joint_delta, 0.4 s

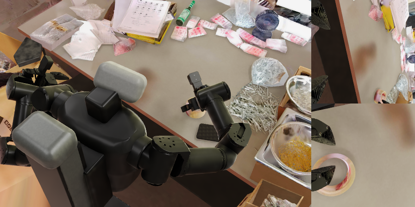R joints -65 -31 70 -88 -51 58 17, 542 -31 58, 26 46 -85, 87 -50 0, 44. L joints 32 8 60 -140 0 46 -78, 272 440 162, 75 -33 -58, -39 -92 1, 92. Camera -513 -576 1517, 52 37 -77, 58 -82 0

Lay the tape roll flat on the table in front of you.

R507528512542518477505501
